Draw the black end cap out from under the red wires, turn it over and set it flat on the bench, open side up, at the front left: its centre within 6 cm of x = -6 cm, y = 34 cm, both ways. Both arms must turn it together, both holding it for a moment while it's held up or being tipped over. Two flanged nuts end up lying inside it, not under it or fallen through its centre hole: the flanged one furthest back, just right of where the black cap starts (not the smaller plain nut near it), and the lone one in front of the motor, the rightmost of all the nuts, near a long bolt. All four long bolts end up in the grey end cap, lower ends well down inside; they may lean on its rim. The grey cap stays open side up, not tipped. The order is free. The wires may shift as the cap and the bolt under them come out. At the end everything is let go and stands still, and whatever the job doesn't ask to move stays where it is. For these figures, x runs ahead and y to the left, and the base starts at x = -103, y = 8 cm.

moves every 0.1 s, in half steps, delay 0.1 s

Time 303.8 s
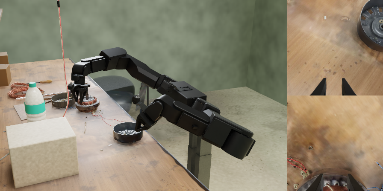C520 R415663682493599486405498532027e467610749 L494650570445577533552500585018e593638536

R551496450503480499500
R537500443502480501500e497480461
R527506433500480500500e491484446
R531512424504476499500
R522510442503484497500
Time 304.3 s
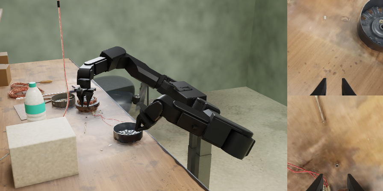C520 R425665669495599486401497514027e466608742 L494650570445577533552500585018e593638536

R511518444501486496500
R503522436501484496500
R500524426503482497500
R504516434501484498500
R496516450498492499500
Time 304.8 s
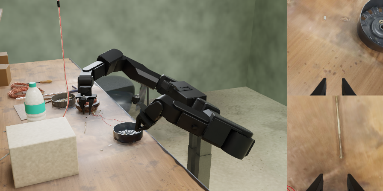C520 R429670655500599489400500498027e462609729 L494650570445577533552500585018e592638536

R492516461500496500500
R493518466500496500500e495504458
R497516465e498502457
R496514473502496501500
R495508479
